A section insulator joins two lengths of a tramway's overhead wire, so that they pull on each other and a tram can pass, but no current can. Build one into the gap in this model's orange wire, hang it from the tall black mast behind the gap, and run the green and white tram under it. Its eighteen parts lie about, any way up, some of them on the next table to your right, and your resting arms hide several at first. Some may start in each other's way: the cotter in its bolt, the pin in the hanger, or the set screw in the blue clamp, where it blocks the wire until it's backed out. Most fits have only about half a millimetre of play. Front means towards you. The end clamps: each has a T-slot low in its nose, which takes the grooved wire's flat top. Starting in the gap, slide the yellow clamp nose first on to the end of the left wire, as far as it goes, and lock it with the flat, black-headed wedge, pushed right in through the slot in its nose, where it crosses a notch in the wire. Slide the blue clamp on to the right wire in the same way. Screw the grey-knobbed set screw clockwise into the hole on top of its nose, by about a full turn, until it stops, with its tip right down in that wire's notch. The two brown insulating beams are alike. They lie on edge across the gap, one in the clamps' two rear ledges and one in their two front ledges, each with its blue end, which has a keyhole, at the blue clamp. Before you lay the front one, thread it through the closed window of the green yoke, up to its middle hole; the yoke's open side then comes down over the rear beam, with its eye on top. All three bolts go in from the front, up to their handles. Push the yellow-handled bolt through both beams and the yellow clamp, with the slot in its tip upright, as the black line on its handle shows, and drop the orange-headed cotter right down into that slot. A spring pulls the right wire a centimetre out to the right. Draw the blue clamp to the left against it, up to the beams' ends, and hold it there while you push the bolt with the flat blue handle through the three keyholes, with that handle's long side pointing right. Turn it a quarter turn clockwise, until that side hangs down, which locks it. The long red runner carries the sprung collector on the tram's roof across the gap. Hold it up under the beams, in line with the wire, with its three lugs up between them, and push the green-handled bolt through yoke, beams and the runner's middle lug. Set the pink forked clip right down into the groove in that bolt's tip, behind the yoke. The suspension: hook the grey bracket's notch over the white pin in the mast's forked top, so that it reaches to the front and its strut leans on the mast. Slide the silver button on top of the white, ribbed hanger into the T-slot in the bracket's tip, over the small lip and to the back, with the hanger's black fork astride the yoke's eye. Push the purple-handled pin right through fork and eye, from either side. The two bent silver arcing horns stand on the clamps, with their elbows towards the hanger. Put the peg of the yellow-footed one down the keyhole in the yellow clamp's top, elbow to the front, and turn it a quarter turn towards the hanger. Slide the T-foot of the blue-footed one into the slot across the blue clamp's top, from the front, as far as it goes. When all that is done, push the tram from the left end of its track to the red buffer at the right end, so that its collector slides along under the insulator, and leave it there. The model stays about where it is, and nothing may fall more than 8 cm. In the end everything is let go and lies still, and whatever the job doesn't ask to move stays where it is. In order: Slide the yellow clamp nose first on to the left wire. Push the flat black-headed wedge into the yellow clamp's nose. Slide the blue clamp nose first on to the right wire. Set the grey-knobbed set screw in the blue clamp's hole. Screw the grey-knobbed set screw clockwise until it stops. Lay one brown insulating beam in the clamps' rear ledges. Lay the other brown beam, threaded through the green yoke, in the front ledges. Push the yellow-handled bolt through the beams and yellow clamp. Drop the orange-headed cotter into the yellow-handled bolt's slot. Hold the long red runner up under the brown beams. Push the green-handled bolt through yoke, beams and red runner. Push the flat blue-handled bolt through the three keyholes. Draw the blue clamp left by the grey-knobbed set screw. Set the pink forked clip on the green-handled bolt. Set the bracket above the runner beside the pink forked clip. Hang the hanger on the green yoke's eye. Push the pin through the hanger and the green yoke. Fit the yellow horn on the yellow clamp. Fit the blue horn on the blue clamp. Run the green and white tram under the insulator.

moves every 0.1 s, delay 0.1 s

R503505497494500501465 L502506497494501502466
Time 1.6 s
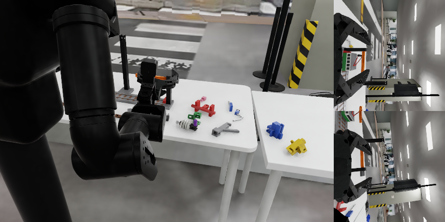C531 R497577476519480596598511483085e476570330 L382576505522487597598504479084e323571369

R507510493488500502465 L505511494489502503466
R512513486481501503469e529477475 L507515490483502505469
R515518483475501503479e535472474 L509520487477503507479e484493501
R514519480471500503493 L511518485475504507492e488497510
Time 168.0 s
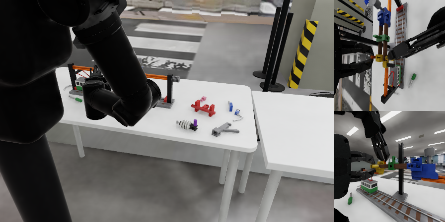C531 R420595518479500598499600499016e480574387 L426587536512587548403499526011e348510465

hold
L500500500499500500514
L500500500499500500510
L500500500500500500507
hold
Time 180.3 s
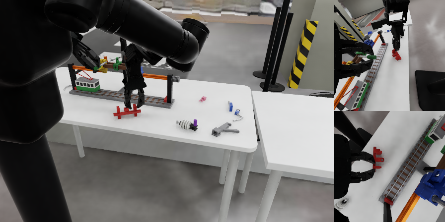C531 R466627476493598518595501531022e511541409 L426588498560579510421557523015e314516455

R503500505486501495500
R504501504488501495500
R504500504492501496500e482480525
R504501501496501498500e493485514
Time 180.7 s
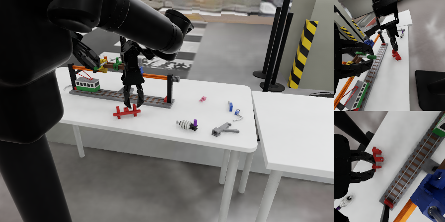C531 R465627477498600501595502530022e503537420 L426588498560579510421557523015e314516455

R506500502
hold
hold
hold
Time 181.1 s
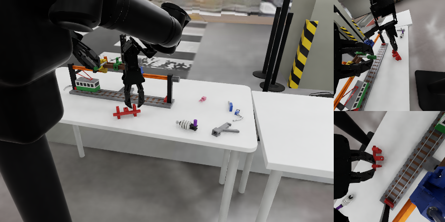C531 R466627477499600501596500529022e502534422 L426588498560579510421557523015e314516455

R499500500
hold
R499500501
R499500501500499499500e500490505
R499500501500499499478e500490505
R501499500500499499478
R500500499500500500484
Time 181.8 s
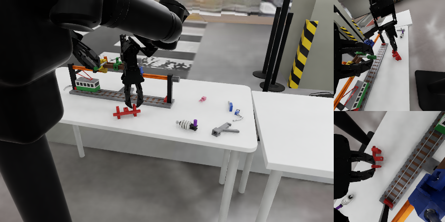C531 R466627478500600501595500530012e502532423 L426588498560579510421557523015e314516455

R500501500500500500489
R500500500500500500489
R500500500500500500489
R500494499
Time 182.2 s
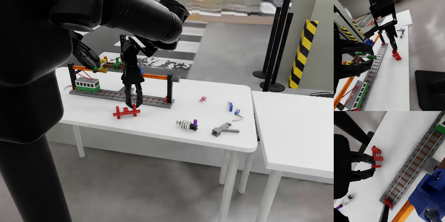C531 R466627477500600501595500530012e502532423 L426588498560579510421557523015e314516455

R500488499
R500483498
R499481495
R499485495e509486500
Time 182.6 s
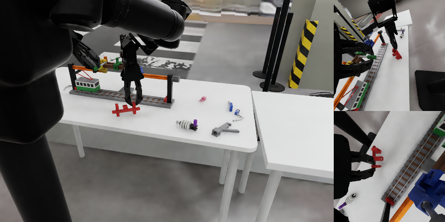C531 R466621476500600500595500530012e504530423 L426588498560579510421557523015e314516455

R499488497e507485501
R501493499
R502498500
hold
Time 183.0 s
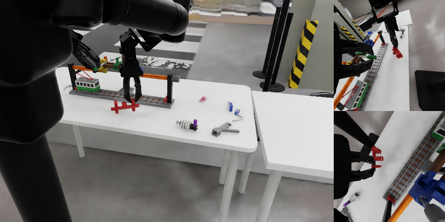C531 R465618475500600501595500530012e506526422 L426588498560579510421557523015e314516455

hold
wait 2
R498499503504501500490
R496498505507502500490
R493498507512503501490
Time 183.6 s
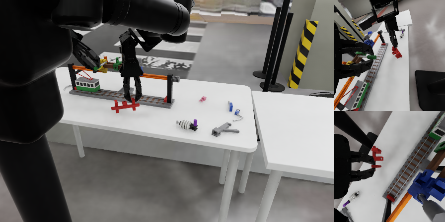C531 R465618476500600506596498528012e509527419 L426588498560579510421557523015e314516455

R491498509517504501490
R488497509520505501490
R485496509521506502490
R484496509522506502490
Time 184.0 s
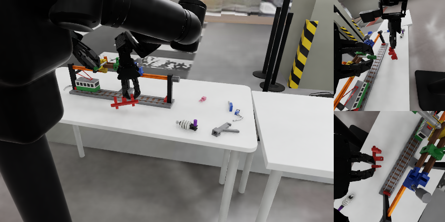C531 R462616483502594535598491518012e516532410 L426588498560579510421557523015e314516455

R485496509523506501490
R484497507522505502490
R485498507521505502490
R487500507521506501490
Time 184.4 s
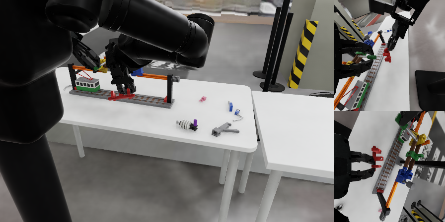C531 R458613489506575565599488505012e518541400 L426588498560579510421557523015e314516455

R486501506521507501490
R485501505521506502490
R485502506521506502490
R489503508521507501490
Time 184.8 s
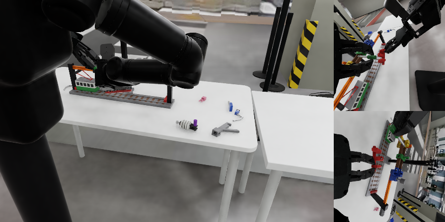C531 R453610495513549586599489491012e513552395 L426588498560579510421557523015e314516455

R488504508521507501490
R490504508521507501490e464534490
R490504508520507500490e458533491
R494505509518507500490
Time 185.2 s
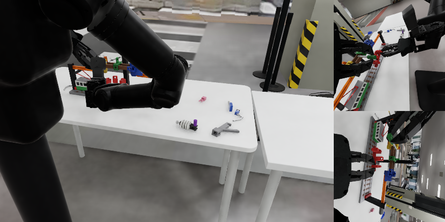C531 R448608500520518596598495480012e499563393 L426588498560579510421557523015e314516455

R496503510517507501490
R501503516512505500490
R505504521506503500490
R510500527503502499490
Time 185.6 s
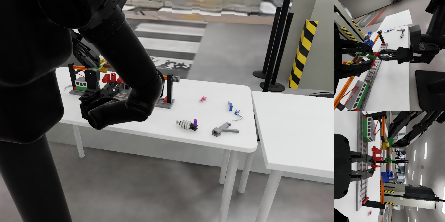C531 R447609506526500596596501474012e485570394 L426588498560579510421557523015e314516455

R510498531
R509498527
R508498520
R504499510
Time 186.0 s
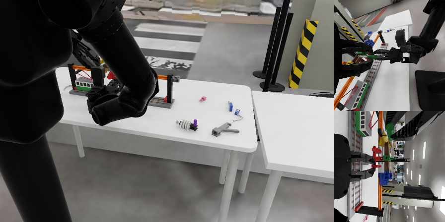C531 R450608516527499596596500473012e480569398 L426588498560579510421557523015e314516455

R502499504
hold
hold
hold
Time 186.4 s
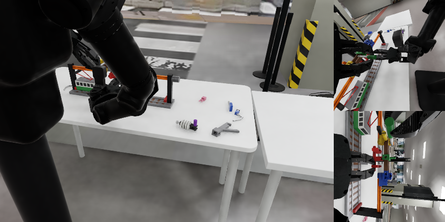C531 R450608517527499596596500473012e480569399 L426588498560579510421557523015e315516455

R499497499 L506504498
R498494498 L512509497
R499492498 L515513496
R499492499 L513512497
R499493500 L510510498
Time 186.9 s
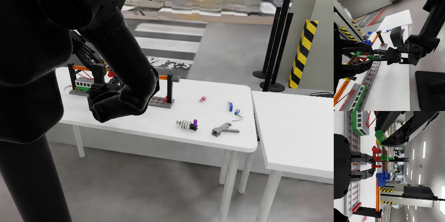C531 R450606516527499596596500473012e482569399 L431591496560579509421557523015e318518456

R500494500 L508508499
R500495499 L507506499
R500496499 L506505499
R500497500 L505505500
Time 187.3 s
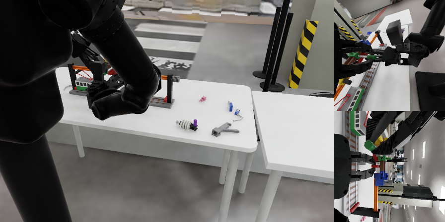C531 R449603516527499596596500473012e483568399 L434593496560579509421557523015e321519457

R500497500 L502504500
R499496500 L500502500
R498496500
R499497500
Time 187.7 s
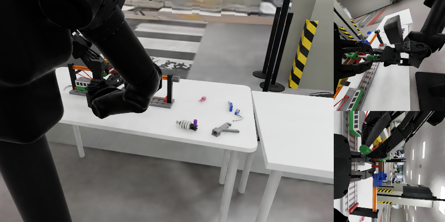C531 R449602516527499596596500473012e484568399 L435594496560579509421557523015e322520457

R500497500
R500498500
hold
hold
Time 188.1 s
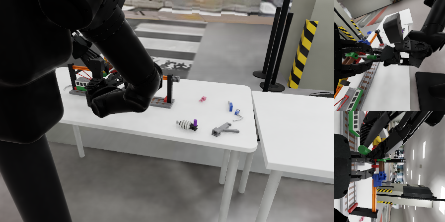C531 R449601516527499596596500473012e484568399 L435594496560579510421557523015e322520457

hold
L500500503
L501500506500499499490
L501500506
R500500499 L502500505
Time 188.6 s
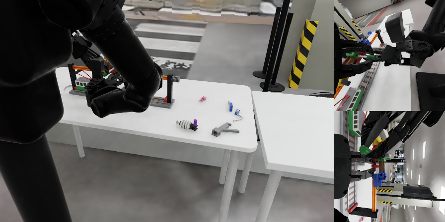C531 R449601516527499596596500473012e484568399 L435595497561579510421558522015e322520458

L501499505
L501499504
L499498504
L498498504
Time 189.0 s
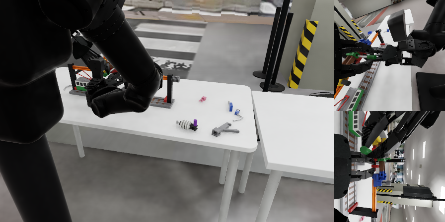C531 R449601516527499596596500473012e485567399 L435595498561579509422558522015e322520458

L498498504
L498498504
L499498504
L499498504
L499498504
L499498504
L499498504
L500498503
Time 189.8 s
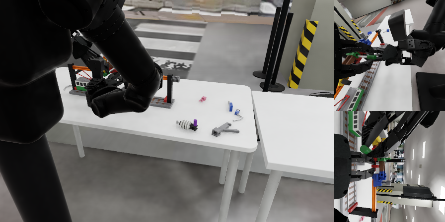C531 R449601516527499596596500473012e485567399 L435595498561579509422558522015e322520458

L500498503
L500498503
L500499503
L500499503
L500499502
L500499502
L500499502
L500499502
L500499502
L500499502
L500499500
L501499499
L501499497
L501499496
L501500496
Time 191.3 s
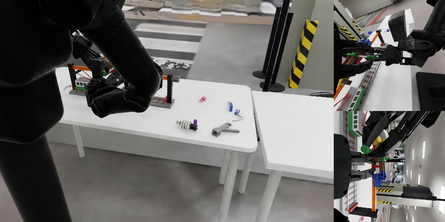C531 R449601516527499596596500473012e485568399 L435594498561579510421558522015e322520458

L501500496
L501500496
L501501496
L502501496
L502501496
L501501497
L501501497
L501500497
L501500497
L501501498
hold
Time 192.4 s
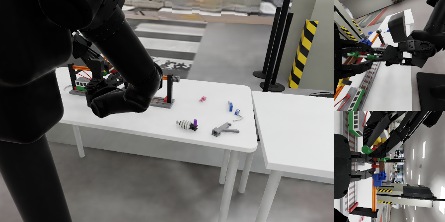C531 R449601516527499596596500473012e484568399 L435594498561579511421558522015e322520458

hold
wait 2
R500500501 L500501499
R500501501
L500500498
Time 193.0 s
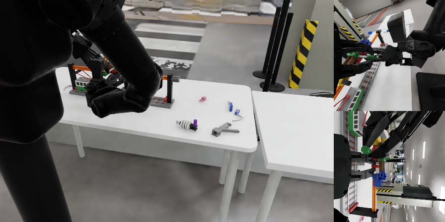C531 R449602516527499596596500473012e484568399 L435594498561579510421558522015e322520458

L501500498
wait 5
L500500502
L500500503
L500500504
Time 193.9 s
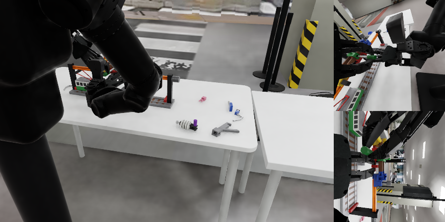C531 R449602516527499596596500473012e484568399 L435595497561579510421558522015e322520458

L499499504
L499499504
L498498504
L499498504
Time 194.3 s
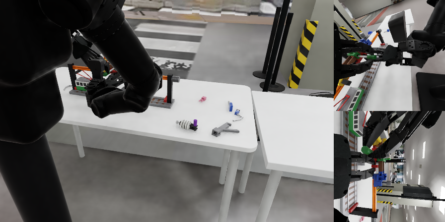C531 R449602516527499596596500473012e484568399 L435595498561579510421558522015e322520458

L499499505
L500499505
L500499506
L501499506
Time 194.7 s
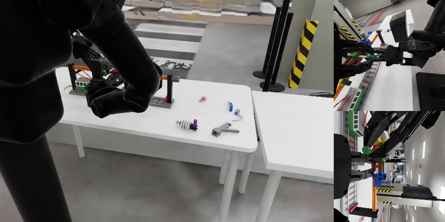C531 R449602516527499596596500473012e484568399 L435595499561579510422558522015e323520458

L501499506
L500499506
L500499506
L499499504
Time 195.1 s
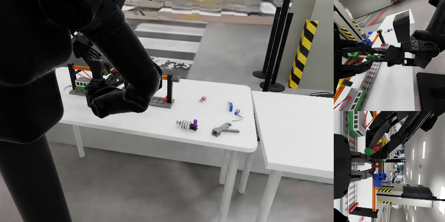C531 R449602516527499596596500473012e484568399 L436595501561579510422558522015e324520459

L499499502
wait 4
L500500504
L501500506
L501500507
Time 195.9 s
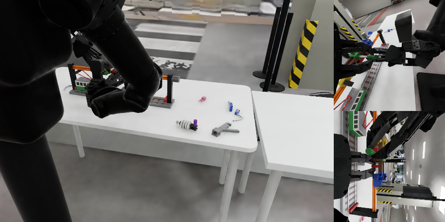C531 R449602516527499596596500473012e484568399 L436594502561579510422558522015e325520459

L501500507
L501500507
L501500507
L501500507
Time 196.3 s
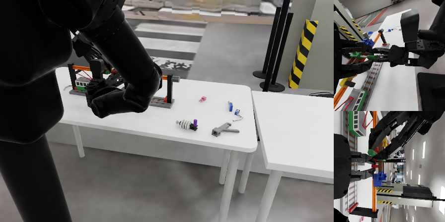C531 R449602516527499596596500473012e484568399 L436594504561579510422558522015e327519460

L501500507
L501500507
L501500507
L501500507
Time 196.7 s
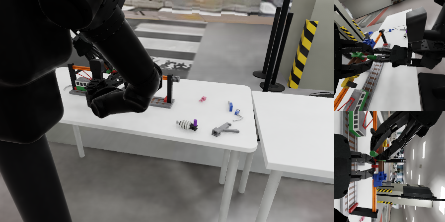C531 R449602516527499596596500473012e484568399 L437594506561579510422558522015e328519460

L500500507
L500500506
L501500506
L500501505
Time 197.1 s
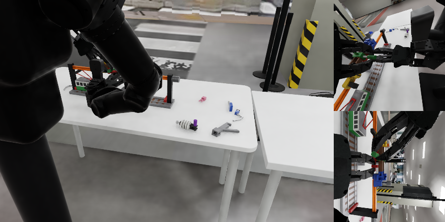C531 R449602516527499596596500473012e484568399 L438594508561579510422558522015e330519461

L500501503
hold
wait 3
L500500503
L500500506
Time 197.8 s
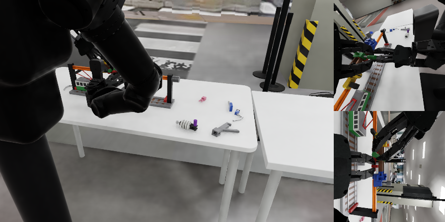C531 R449602516527499596596500473012e484568399 L438594509561579510422558522015e331519461

L501500507
L501500507
L501500506
L501500506
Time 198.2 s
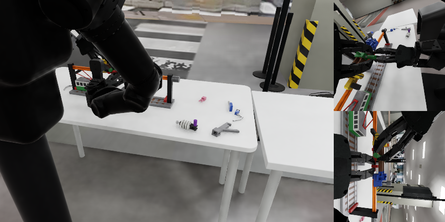C531 R449602516527499596596500473012e484568399 L439594511561579510422558522015e333519462

L501500506
L501500506
L500500506
L500500506
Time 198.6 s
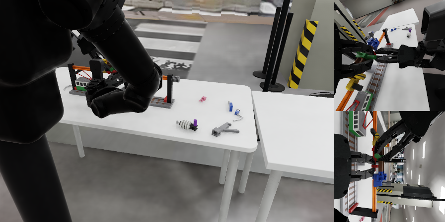C531 R449602516527499596596500473012e484568399 L439594513561579510422558522015e335518462

L500500504
L500500502
hold
L499500502
